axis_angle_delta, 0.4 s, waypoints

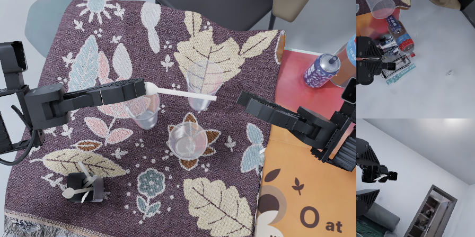R 413 -90 320, 7 94 34, 53 25 -81, 44. L 385 108 374, 43 -89 -12, -43 -33 84, 4. Camera 206 3 923, 24 5 -97, 19 -98 0

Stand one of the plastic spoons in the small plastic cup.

right position: 0.4 0.2 1.1; rotation: 0.36 0.81 0.46 2.8; gripper: 4.3
left position: 0.7 -1.1 0.3; rotation: -0.80 -0.57 -0.21 4.0; gripper: 0.0
